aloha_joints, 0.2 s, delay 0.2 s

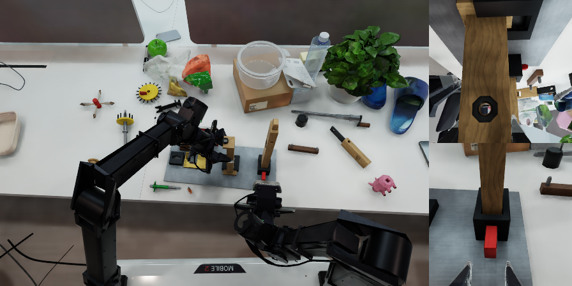R joints 61 95 21 28 61 41, 263 -135 48, 92 -13 -37, -14 -99 1, 25. L joints -30 117 93 -42 41 -120, 348 -36 116, -9 -71 -70, 99 -14 1, 36. Camera -20 -14 863, 48 3 -88, -2 -100 -4
[-0.531, 2.047, 1.619, -0.737, 0.713, -2.098, 0.41, 1.066, 1.655, 0.359, 0.495, 1.064, 0.708, 0.29]

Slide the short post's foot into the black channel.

[-0.515, 2.076, 1.682, -0.746, 0.701, -2.073, 0.00, 1.066, 1.655, 0.359, 0.495, 1.064, 0.708, 0.30]
